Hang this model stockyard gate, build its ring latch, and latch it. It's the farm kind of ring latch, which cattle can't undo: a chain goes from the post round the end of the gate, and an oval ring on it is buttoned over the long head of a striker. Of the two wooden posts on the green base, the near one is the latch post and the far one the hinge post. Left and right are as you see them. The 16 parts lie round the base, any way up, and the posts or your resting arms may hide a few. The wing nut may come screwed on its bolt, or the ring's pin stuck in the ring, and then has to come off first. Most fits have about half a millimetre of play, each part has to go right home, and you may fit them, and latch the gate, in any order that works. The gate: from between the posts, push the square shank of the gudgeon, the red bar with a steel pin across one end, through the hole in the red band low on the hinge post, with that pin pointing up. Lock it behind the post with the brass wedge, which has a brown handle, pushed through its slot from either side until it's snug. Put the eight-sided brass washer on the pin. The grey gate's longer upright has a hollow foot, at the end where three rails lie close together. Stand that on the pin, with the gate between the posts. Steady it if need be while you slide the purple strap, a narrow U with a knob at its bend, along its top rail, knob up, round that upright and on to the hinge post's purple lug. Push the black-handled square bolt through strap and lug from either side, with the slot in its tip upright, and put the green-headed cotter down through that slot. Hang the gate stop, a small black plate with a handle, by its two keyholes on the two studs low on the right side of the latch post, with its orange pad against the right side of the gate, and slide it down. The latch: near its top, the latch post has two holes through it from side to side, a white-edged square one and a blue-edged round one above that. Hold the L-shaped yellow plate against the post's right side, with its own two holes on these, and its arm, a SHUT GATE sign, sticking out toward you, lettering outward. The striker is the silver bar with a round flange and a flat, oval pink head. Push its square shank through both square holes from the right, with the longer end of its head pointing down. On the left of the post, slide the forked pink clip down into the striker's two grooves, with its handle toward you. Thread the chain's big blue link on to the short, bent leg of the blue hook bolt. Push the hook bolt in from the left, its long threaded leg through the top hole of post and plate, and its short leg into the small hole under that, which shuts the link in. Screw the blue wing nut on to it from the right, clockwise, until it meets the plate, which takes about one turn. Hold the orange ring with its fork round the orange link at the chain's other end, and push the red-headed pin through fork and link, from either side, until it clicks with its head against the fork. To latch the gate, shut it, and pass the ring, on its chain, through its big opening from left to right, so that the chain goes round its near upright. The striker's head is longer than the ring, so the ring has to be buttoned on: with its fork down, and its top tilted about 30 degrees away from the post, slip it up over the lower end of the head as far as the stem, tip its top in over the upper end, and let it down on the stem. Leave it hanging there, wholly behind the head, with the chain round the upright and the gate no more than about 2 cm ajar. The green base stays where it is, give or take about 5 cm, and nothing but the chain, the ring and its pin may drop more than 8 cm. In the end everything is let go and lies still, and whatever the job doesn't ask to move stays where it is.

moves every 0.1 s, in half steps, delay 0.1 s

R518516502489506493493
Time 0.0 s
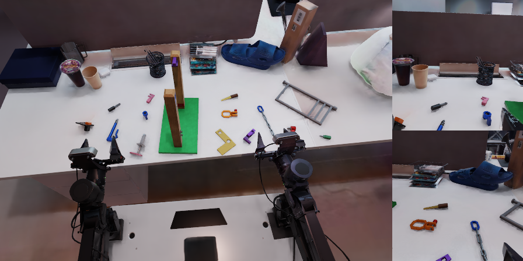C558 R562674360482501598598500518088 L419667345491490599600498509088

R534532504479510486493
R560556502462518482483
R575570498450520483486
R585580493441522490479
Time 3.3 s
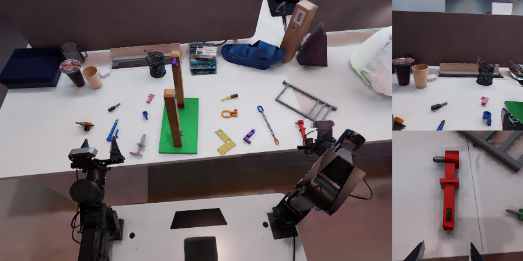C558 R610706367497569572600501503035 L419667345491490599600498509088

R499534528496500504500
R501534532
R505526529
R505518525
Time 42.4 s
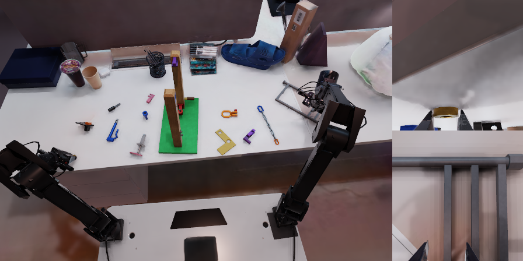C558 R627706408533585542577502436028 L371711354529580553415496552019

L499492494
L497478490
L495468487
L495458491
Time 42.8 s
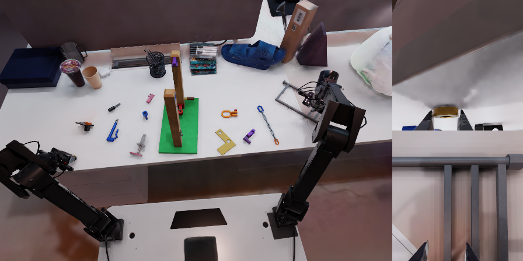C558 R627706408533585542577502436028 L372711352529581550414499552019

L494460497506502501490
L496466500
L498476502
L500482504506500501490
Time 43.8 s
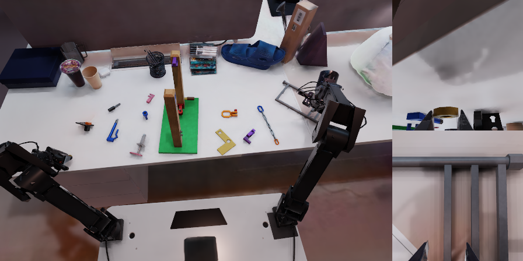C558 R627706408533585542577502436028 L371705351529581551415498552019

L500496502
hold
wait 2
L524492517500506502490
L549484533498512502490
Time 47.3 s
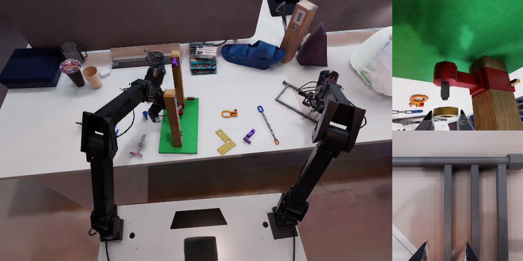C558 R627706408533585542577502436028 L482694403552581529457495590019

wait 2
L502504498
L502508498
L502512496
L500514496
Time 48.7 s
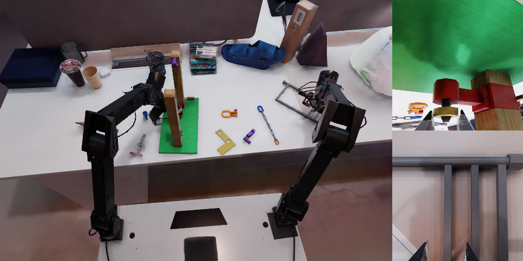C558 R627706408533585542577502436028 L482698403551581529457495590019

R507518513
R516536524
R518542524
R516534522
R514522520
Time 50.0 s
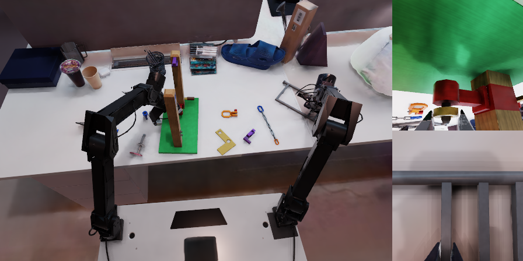C558 R631715414534584542577502436008 L482698403551581530457495590019

R500504500500500502493
R496490498
R495474493
R491464491
R493456491
R496456500
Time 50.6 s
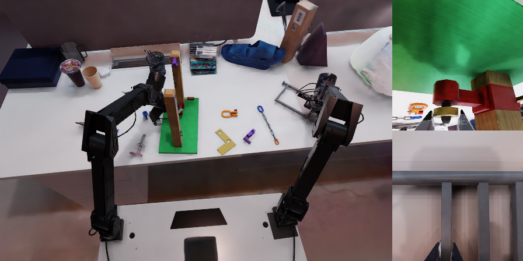C558 R630713412532586540577501436008 L482698403551581530457495590019

R498460502
R498472502
R498478504
R499482506
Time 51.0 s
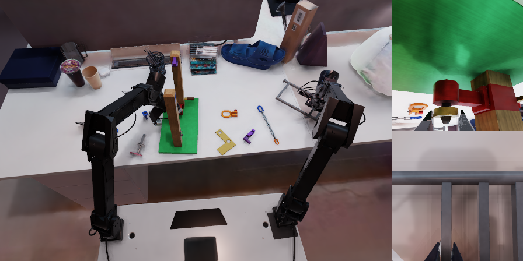C558 R630710411532586540577501436008 L482698403551581530457495590019

R499482506
R499482506
R499482506
R500486504
R502492502
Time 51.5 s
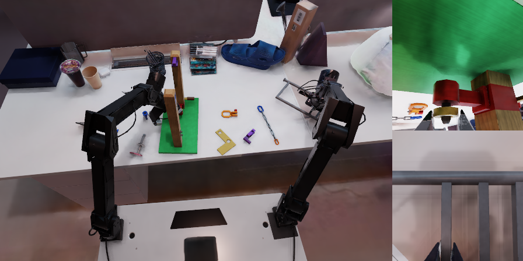C558 R629708412532585541577502436008 L482698403551581530457495590019

R502496502
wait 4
R514482501 L500500500500500498514
R528464505 L500500500500500498510
R517462514506498503493 L500498500500500500507
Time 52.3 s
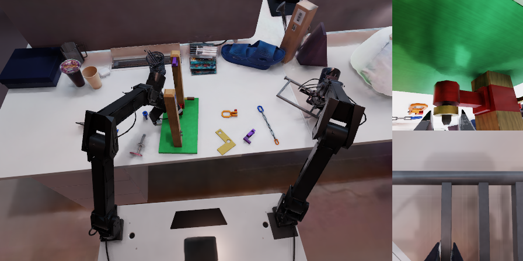C558 R631705413533584543577502436008 L482699403552580529457495590025

R494474519509496507493 L498496500
R443486544519492514493 L490484495
R408484567530490519493 L483472492
R379484578538488524493 L475460487
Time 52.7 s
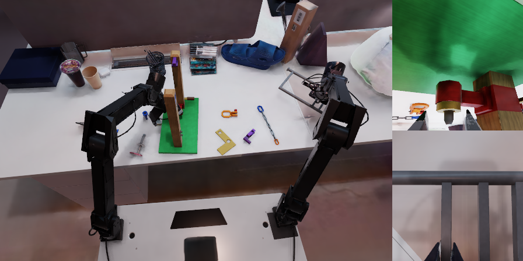C558 R628699419530581550577511437008 L482698402552581529457495590029

R369488575537488526493 L471454485
R367488562535490528493 L475476487512520503500
R362486554535490530493 L479500490525540507500
R359484541533488532493 L483514492537558510500
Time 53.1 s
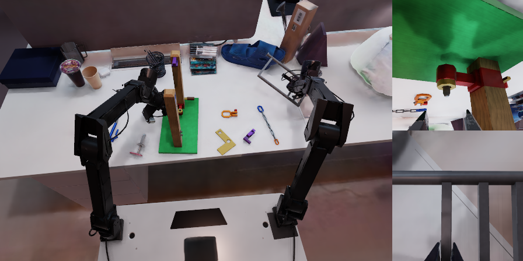C558 R602697432513571569578535448008 L477692400553580529463491592029

R356482533531486533493 L484510496547568513500
R355480521528484535493 L486504497553570514500
R354478513526482537493 L487504495555570514500
R353476500524480539493 L489506493557568514500
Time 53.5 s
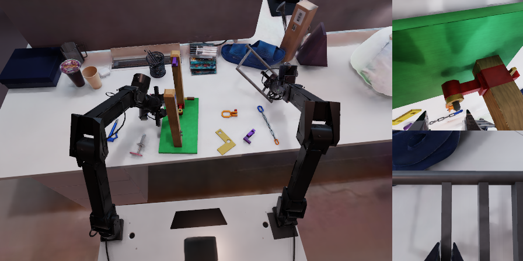C558 R574694437493559580572558463008 L474695397559576527502465594029

R352474490522480539493 L489504493559568514500
R353472478520478538493 L489502493559566514500
R357470469518478540493 L491502493561566513500
R360468457516476542493 L491502491563564513500
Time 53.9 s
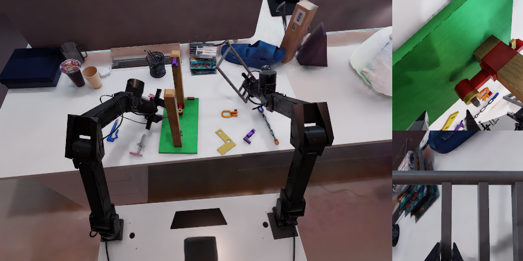C558 R545690433471545584560578479008 L471698393564572527540439568029

R365466449514474542493 L491502491565562515500
R370464438512472539493 L491500491567562515500
R373464430510472539493 L491498489567560515500
R378464419506470541493 L491498487569558515500
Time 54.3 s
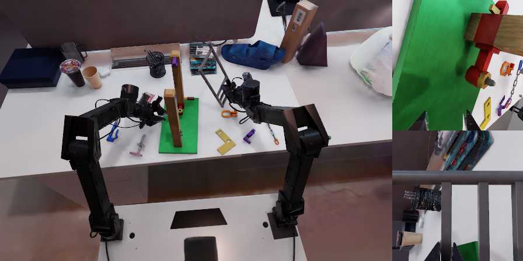C558 R519685423448530580541591492008 L468701390569567527564426522029

R383464411504468541493 L493498487569558515500
R390462404502466538493 L495498489571556516500
R396462400502468538493 L495498487571554514500
R406464401500468534493 L497498490567550513500
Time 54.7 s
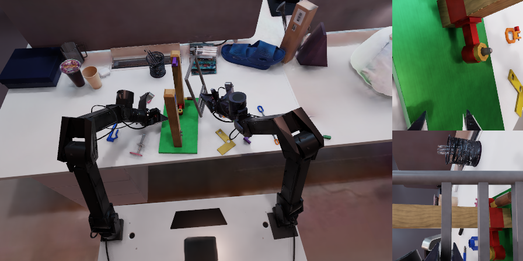C558 R497679405429515568518598498008 L465703386573562529569434469029

R413468406499470530493 L501496490563544513500
R426478436498478522493 L505496494547532509500
R436486461500486516493 L508496499534522506500
R458502483499494508493 L508494501520512502500
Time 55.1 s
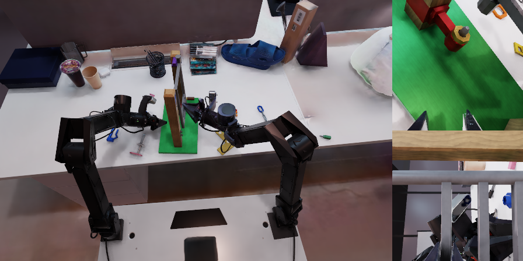C558 R480673389417502555502600498008 L463705385575558531561454436029

R476510497 L506496499510506499500
R490510501 L504494498504504498500
R498506502 L504494498
L504494498
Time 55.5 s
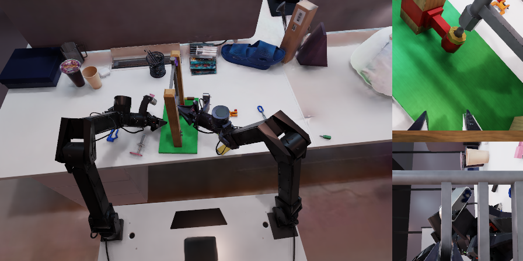C558 R476674388416501554500600497008 L463706385576557532560458432029

L504494498
L504494500
L502496500
hold
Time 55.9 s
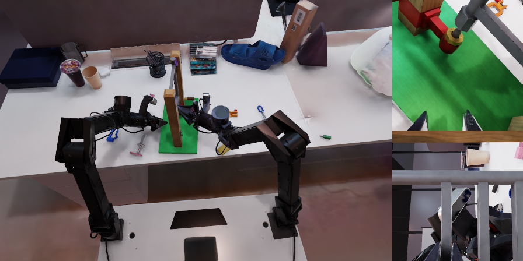C558 R475674388416501554499600498008 L464705385576556531559458431029

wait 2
R502502500
R504506500
R504508500
R506510501
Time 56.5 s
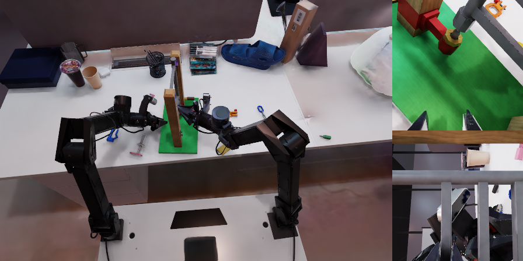C558 R476675388416500554499600498008 L464705385577556531559459430029

R504512500
R502514500
R502516500
R502516500
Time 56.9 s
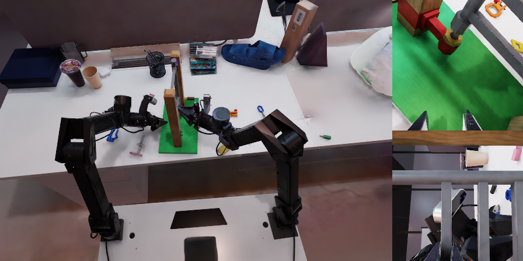C558 R476676388416500554499600499008 L464705385577556531559459430029

R502514500
R502516500
R502514502
R504514502
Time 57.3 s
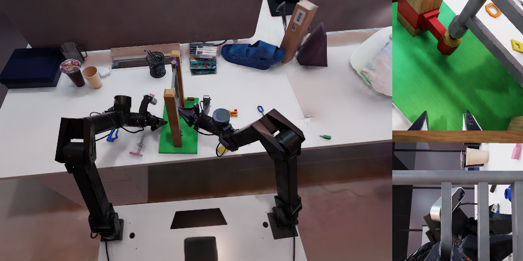C558 R476677388415498553498600500008 L464705385577556531559459430029

R504514502
R504512502
R504512502
R504514504
R504512504
R504512502
R502512502
R502510502
hold
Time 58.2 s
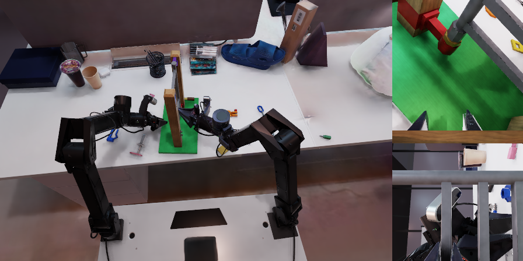C558 R476679388415500553499600499008 L464705385577556531559459430029

hold
R502502502500500500517 L473490507503498510500
R502502502500500500517 L446478514506494521500
R502500498500498500512 L399480525508490537500
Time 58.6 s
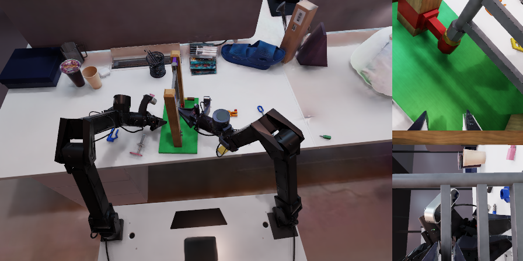C558 R477680389416501554499600498016 L462704385575558532560461430029

R495492491504494502500 L368490526507490547500
R506490485504494502500 L351508524503494551500
R516490482 L351516522499498550500
R526490479 L354526527493502548506
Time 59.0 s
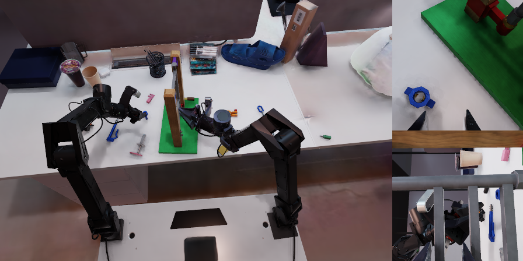C558 R478681388416502554500600497023 L437700392556573539571483432029

R530486479 L354530529489504545506
R526486483 L364526532486506541505
R520488486 L372522531484508537500
R509490491 L397518521485508527500
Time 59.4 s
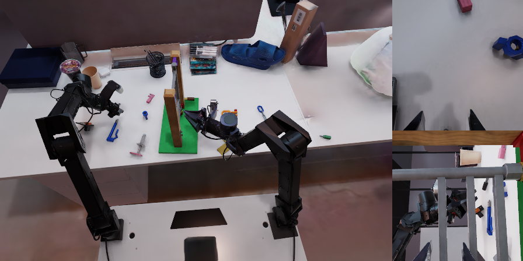C558 R483680385416501554500600497023 L409703400535587535572499431035

R503490494 L420516512486506521500
R500490496 L445512504488504515500
R500490496 L460510500491504511500
R500490496 L478510496493502507500
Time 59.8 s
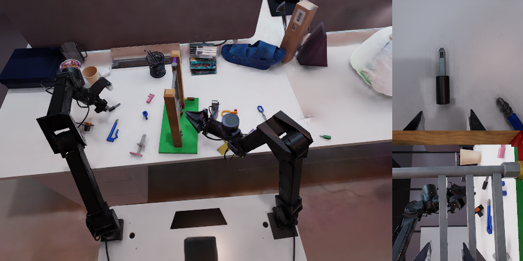C558 R484680384416501554500600497023 L395703404526592529569503428035

R500490498 L490510495494500503500
R500492498 L494508495
R500496500 L494508495
L494508497
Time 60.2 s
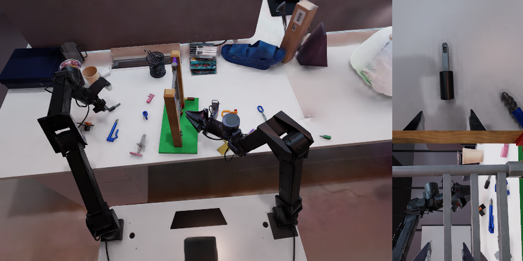C558 R484679384415500553499600499023 L394704404525593528568503427035

L494506497
L496506498
L496502498
hold
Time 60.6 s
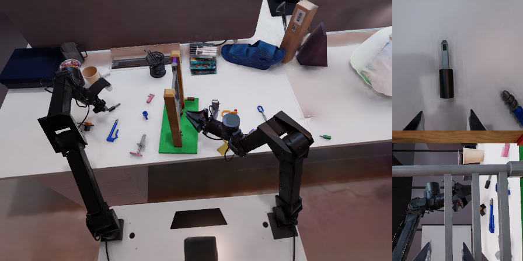C558 R484679384415500553499600499023 L394704403524593527569503427035

hold
hold
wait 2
L505520509500500504500
L508540515501498510500
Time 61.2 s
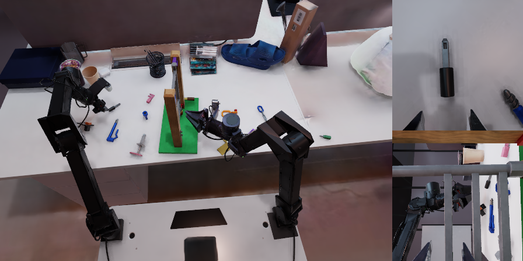C558 R484679384415500553499600499023 L393705403524593526569503428035

L510546517501498510500
L510538519501500506500
L504524517
L501524510
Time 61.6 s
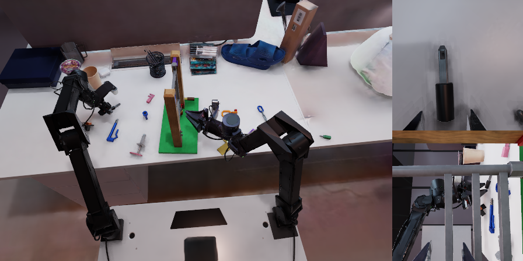C558 R484679384415500553499600499023 L395712406520595526568506427035

L503514508502498502494
L502508504502498502494
L502502504500500500467
L502500502500500500470
